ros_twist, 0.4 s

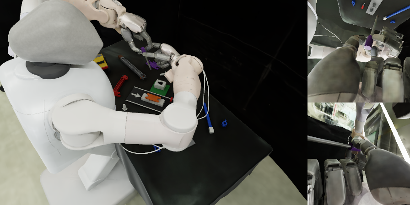R 391 20 360, -79 62 -6, -61 -75 26, 13, tips -42 -86 196, -40 -106 195, -22 -78 97, -3 -80 91, 16 -85 80. L 389 23 373, -1 -52 -85, 80 -51 30, 30, tips -44 78 195, -43 117 196, -25 78 97, -3 80 93, 15 86 83. Camera -18 -594 950, 36 49 -79, 80 -61 -1

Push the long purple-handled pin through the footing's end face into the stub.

right_twist: {linear: {x: 0.001, y: 0.000, z: 0.001}, angular: {x: 0.00, y: 0.00, z: -0.01}}
right_gripper: {position: 0.000}
right_thumb: {thumb_x: 0.000, thumb_y: 0.000, thumb_z: 0.000}
right_index: {index_x: 0.000, index_y: 0.000, index_z: 0.000}
right_middle: {middle_x: 0.000, middle_y: 0.000, middle_z: 0.000}
right_ring: {ring_x: 0.000, ring_y: 0.000, ring_z: 0.000}
right_little: {little_x: 0.000, little_y: 0.000, little_z: 0.000}
left_twist: {linear: {x: -0.003, y: -0.001, z: -0.002}, angular: {x: 0.01, y: -0.01, z: -0.01}}
left_gripper: {position: 0.014}
left_thumb: {thumb_x: 0.009, thumb_y: 0.017, thumb_z: -0.008}
left_index: {index_x: 0.008, index_y: -0.023, index_z: -0.008}
left_middle: {middle_x: 0.000, middle_y: 0.000, middle_z: 0.000}
left_ring: {ring_x: 0.000, ring_y: 0.000, ring_z: 0.000}
left_little: {little_x: 0.000, little_y: 0.000, little_z: 0.000}
